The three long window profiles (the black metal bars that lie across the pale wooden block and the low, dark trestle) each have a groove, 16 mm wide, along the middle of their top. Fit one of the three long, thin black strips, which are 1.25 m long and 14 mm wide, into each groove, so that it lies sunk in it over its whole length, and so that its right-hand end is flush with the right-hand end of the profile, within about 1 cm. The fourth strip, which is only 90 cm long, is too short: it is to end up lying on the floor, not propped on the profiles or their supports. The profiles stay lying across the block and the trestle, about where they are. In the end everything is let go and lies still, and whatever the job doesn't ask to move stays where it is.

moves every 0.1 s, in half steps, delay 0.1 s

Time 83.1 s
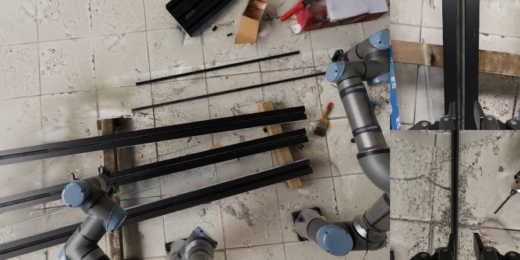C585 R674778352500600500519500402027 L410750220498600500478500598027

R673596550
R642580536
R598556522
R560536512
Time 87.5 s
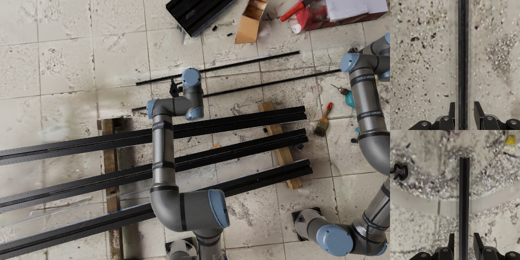C585 R697791359500600499519500402027 L496790321499600500481500598027

hold
hold
hold
hold
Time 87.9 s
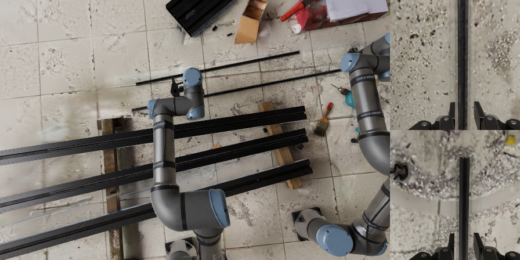C585 R697791359500600500519500402027 L497790321499600500481500598027

hold
R500506500 L497506500
R500510500 L497510500
R500514500 L497514500
R500518497 L498518497
R500520497 L498520497
R500518497 L498518497
R500518497 L498518497
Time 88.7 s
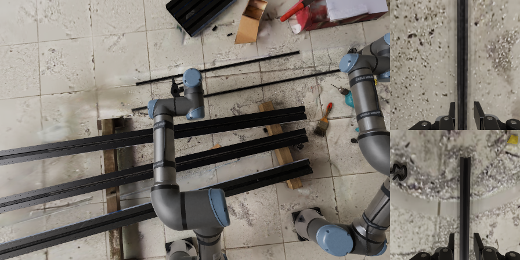C585 R697793359500600500519500402027 L497792321499600500481500598027

R500516497 L498516497
R500516497 L498514497
R500514497 L499514498
R500514497 L500512497
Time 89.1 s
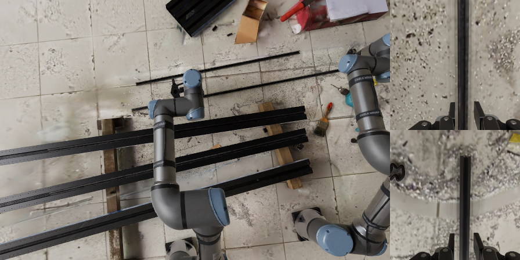C585 R697794359500600500519500402027 L497794321499600500481500598027

R499512498 L500512497
R499512498 L500512497
R499512498 L500512497
R499512498 L499512498
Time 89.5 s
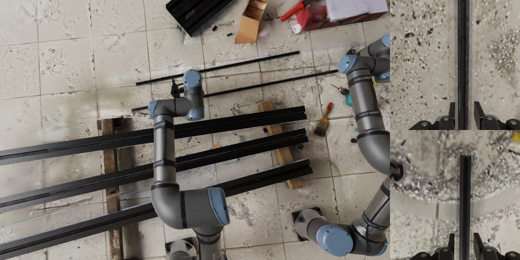C585 R697795359500600500519500402027 L497795321499600500481500598027

R500510497 L499510498
R500510497 L499510498
R500510497 L499510496
R499512498 L499510496
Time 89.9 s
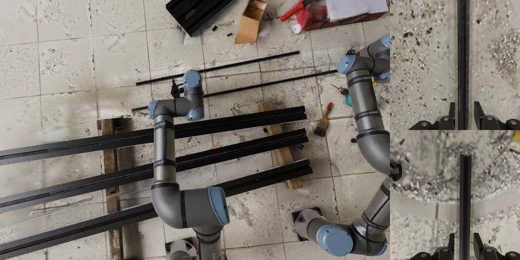C585 R697796359500600500519500402027 L497796321499600500481500598027

R499512498 L499510496
R499510498 L500508497
R499508498 L499506498
R499506498500500500473 L499506498499500498473
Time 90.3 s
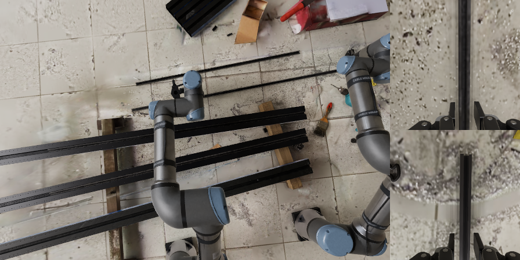C585 R697797359500600500519500402027 L497796321499600500481500598027

R499504498500500500473 L499504498499500498473
R499504498500500500473 L499504498499500498473
hold
R500500500500500500487 L499500498500500500482
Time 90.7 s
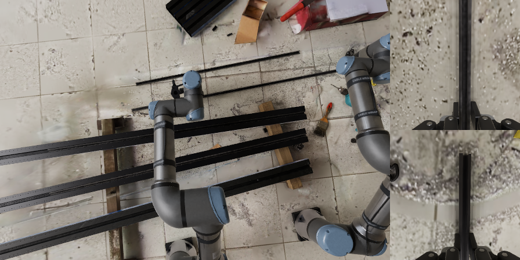C585 R697798359500600500519500402014 L497797321500600500481500598014

R500500500500500500487 L499500498500500500486
R500500500500500500487 L500500500500500500486
L500500500500500500486
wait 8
R500488497 L499488498
R500476497 L499476498
R499464496 L498464497
R498454497 L499452498
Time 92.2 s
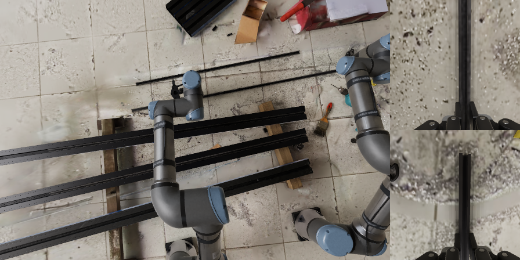C585 R697797359500600500519500402014 L497797321500600499481501598014

R499458498 L498458501
R497454500 L497454500
R496452498 L496454498
R495448497 L495450497
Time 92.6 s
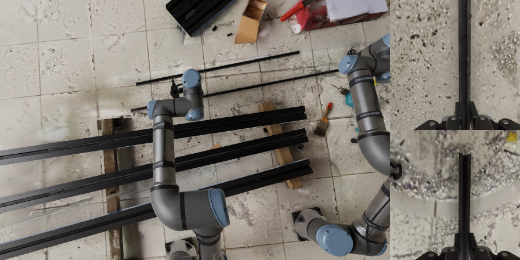C585 R696793358500600499519499402014 L496792320500600499481501598014

R496446495 L495446497
R495444494 L493444495
R495442494 L493444495
R496450495 L495450497
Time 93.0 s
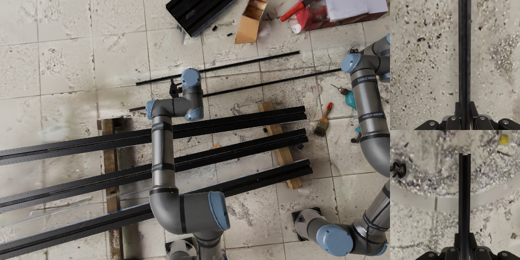C585 R696787357500600499519499402014 L496786319500600499481501598014

R495450494 L493450495
R494450492 L494450492
R493448491 L491448489
R494456492 L493456491
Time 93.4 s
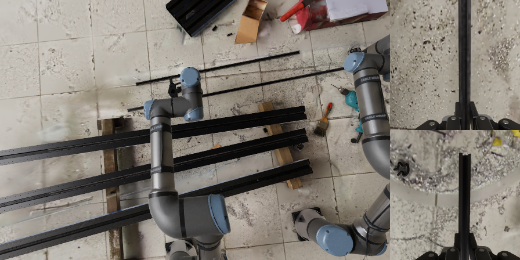C585 R695782356500600500519500402014 L495781318500600499481501598014

R492458486 L490460487
R490460485 L489460483
R488458481 L487460480
R489462483 L488464481
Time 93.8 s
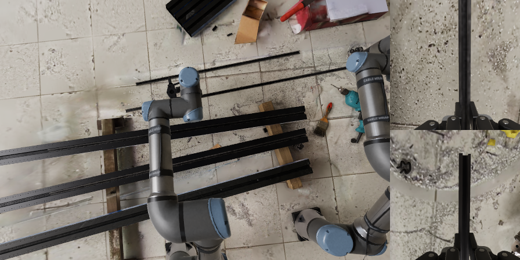C585 R694778355500600500519500402014 L494777316500600499481501598014

R487464480 L486466478
R486466475 L484466477
R485466474 L483466472
R487470477 L486472475
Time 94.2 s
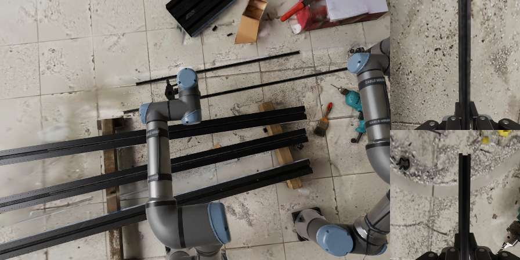C585 R692774352500600499519500402014 L493773313500600499481501598014

R486472475 L483474472
R483474472 L482476471
R481474469 L480476468
R480474468 L477476464
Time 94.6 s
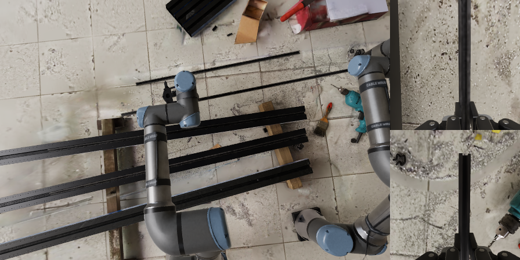C585 R691772349500600499519499402014 L491771310500600499481501598014

R483478475 L482478471
R482480474 L481480469
R481480472 L480482468
R480482468 L479482466
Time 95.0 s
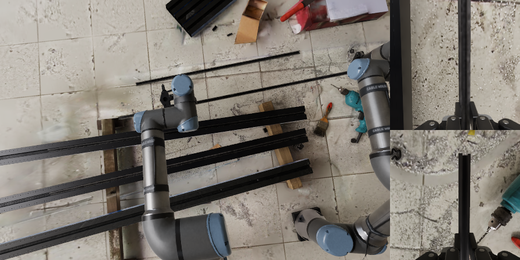C585 R688770346500600499519499402014 L489769306500600499481501598014

R479480466 L478482462
R477480464 L476482460
R477480464 L476482460
R477480464 L476482460501498502490
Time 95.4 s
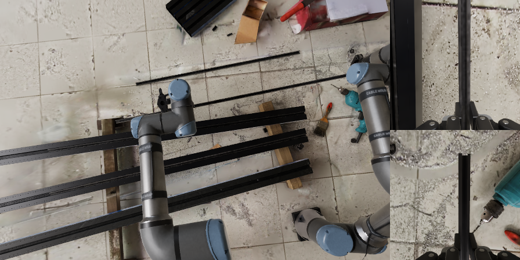C585 R685769341500600499519499402014 L486767301500600499481501598014

R481484469 L480484468
R481484469500498500490 L479486466
R481486469 L479486466
R479488466 L478488462
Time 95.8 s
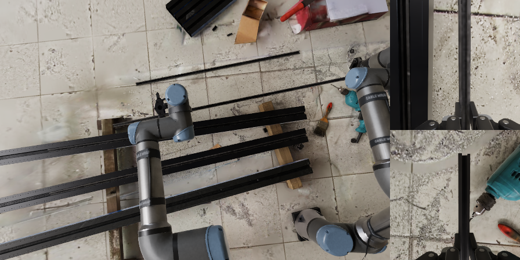C585 R683767337500600499519499402014 L484766297500600499480501598014

R477488464 L476488460
R476488463 L475488458
R476488463 L475488458
R476488463 L474488460
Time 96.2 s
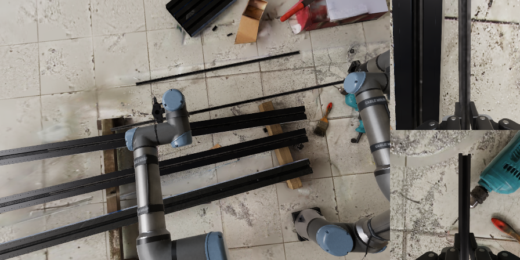C585 R680767333500600499520499402014 L481765292500600499480501598014

R482488471 L480490468
R482490471 L480490468
R481492469 L480492468
R479492466 L477492464
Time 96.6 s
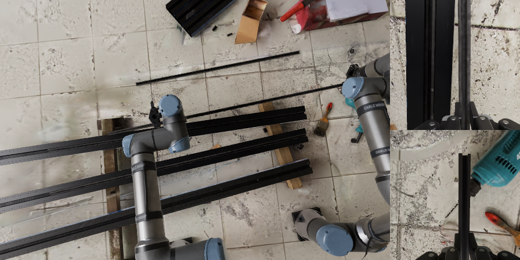C585 R677766329500600499520499402014 L478764288500600499480501598014

R477492464 L475494461
R476494463 L475494458
R476494463 L475494458
R476494463 L475494458
